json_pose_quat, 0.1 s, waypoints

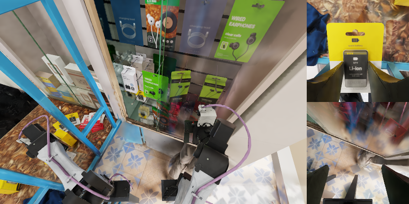R 190 -242 303, 83 2 -56, 1 -100 -1, 87. L 120 421 195, 8 52 -85, 95 -31 -10, 39. Camera -82 -61 866, 62 1 -78, -1 -100 -3
{"right": {"position": [0.190, -0.242, 0.303], "rotation": [0.008, -0.882, -0.002, -0.471], "gripper": 0.087}, "left": {"position": [0.120, 0.421, 0.195], "rotation": [0.198, -0.786, -0.553, -0.191], "gripper": 0.039}}

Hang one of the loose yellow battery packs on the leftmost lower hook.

{"left": {"position": [0.106, 0.376, 0.210], "rotation": [0.199, -0.796, -0.531, -0.212], "gripper": 0.000}}
